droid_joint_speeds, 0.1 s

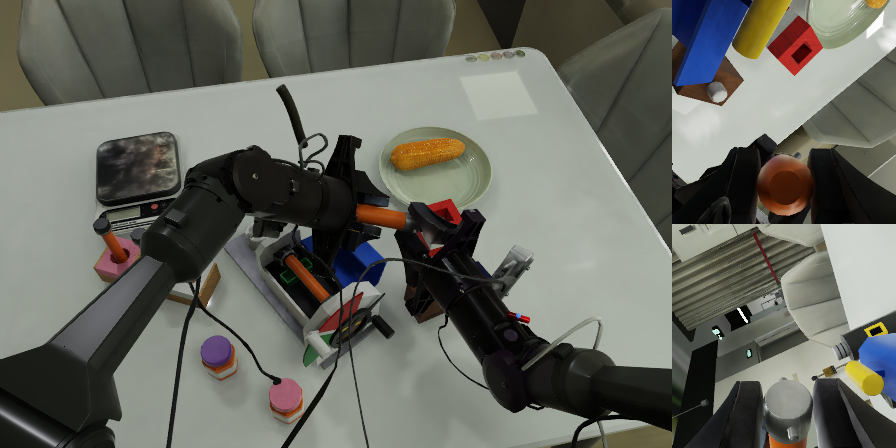R joints 22 91 -29 13 -53 107, 384 -150 191, 96 26 -10, -19 36 -91, 24. L joints -37 117 -108 -37 49 -76, 393 -100 208, 22 -70 -68, 76 -32 57, 22. Camera 13 7 743, 57 -9 -82, -16 -99 0

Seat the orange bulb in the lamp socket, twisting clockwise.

[0.00, 0.00, 0.00, 0.00, 0.00, 0.00, 0.57, 0.00, 0.00, 0.01, -0.01, 0.00, 0.01, 1.00]
